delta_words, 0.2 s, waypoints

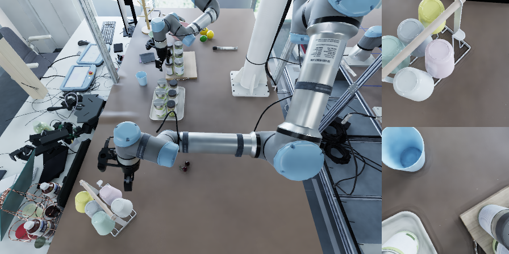R -192 869 1112, 0 100 4, 49 -4 87, 88. L -256 773 290, -21 98 -6, -7 5 100, 88. Camera 1018, -1 82 57, 100 1 0

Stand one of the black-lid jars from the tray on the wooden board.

R right 45 up 8 near 93 tipnear 1 cw 3
